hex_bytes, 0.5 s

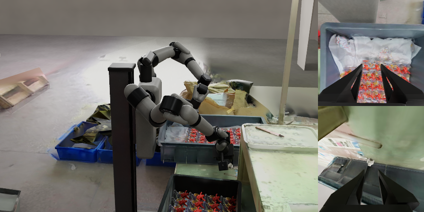R 342 904 1686, 36 82 45, -93 27 26, 34. L 147 786 1926, -44 90 3, 6 0 100, 46. Base. Camera 963, 0 34 94, 100 0 0

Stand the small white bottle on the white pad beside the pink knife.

7E57D68028087F97C999B8008008008008008007D3800800800
